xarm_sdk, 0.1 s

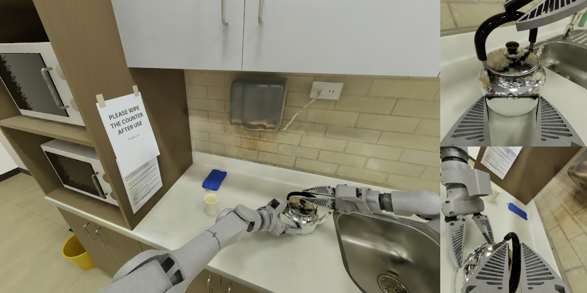R 604 -331 178, 59 66 -47, 76 -27 59, 22. L 582 -275 42, 41 -71 -57, -86 -50 0, 100. Base. Camera 54 22 732, 87 1 -49, 0 -100 -1
right.set_servo_cartesian([603.6, -331.0, 177.8, 128.6, -41.3, 110.4])
right.set_gripper_position(154)
left.set_servo_cartesian([582.5, -275.4, 42.1, -179.8, -55.1, -59.8])
left.set_gripper_position(710)
base.move(0.0, 0.0, 0.0)

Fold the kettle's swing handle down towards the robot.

right.set_servo_cartesian([587.8, -326.2, 172.6, 123.8, -38.2, 113.4])
right.set_gripper_position(163)
left.set_servo_cartesian([582.6, -275.1, 42.0, -179.9, -55.0, -59.8])
left.set_gripper_position(706)
base.move(-0.2, -0.1, 0.0)
